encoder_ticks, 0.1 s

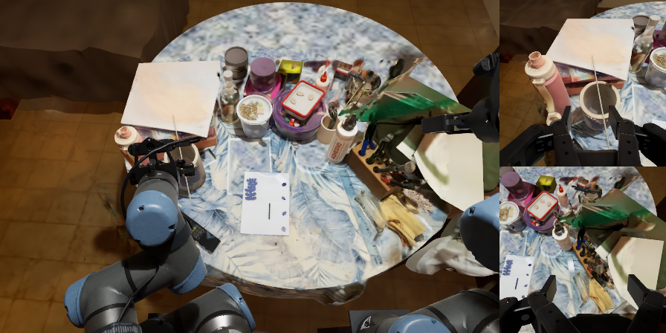R joints -72 -55 -111 -76 83 14, 381 -319 419, 48 2 -88, 2 -100 -1, 88. L joints -65 -50 -147 -26 82 12, 399 273 268, 71 19 -68, 19 -98 -7, 49. Camera 32 58 940, 46 1 -89, -1 -100 -2
1228,1425,780,1187,2990,2211,88,1311,1481,377,1749,2983,2188,49

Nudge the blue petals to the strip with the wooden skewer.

1228,1425,780,1187,2990,2211,88,1280,1449,345,1837,3011,2156,49
